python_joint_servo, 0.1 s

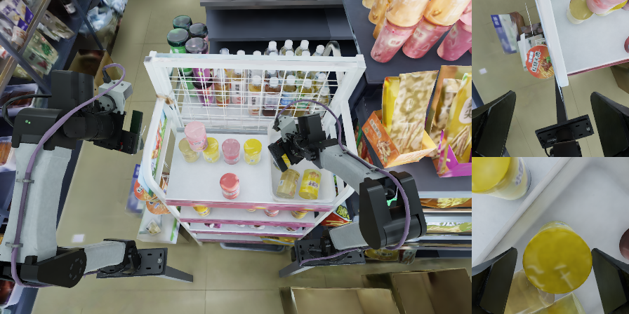R joints 12 84 45 -15 -17 -20, 322 -204 76, 49 40 -77, 62 -79 -1, 87. L joints -8 76 97 -77 7 11, 270 257 314, 54 -19 -82, -35 -94 -1, 86. Camera -101 -22 896, 46 -1 -89, -5 -100 -1
right.servo_j([0.211, 1.471, 0.789, -0.254, -0.293, -0.356])
right.gripper.move(0.087)
left.servo_j([-0.135, 1.335, 1.700, -1.337, 0.119, 0.186])
left.gripper.move(0.086)

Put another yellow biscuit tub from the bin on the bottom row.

right.servo_j([0.216, 1.486, 0.790, -0.230, -0.282, -0.349])
right.gripper.move(0.079)
left.gripper.move(0.087)
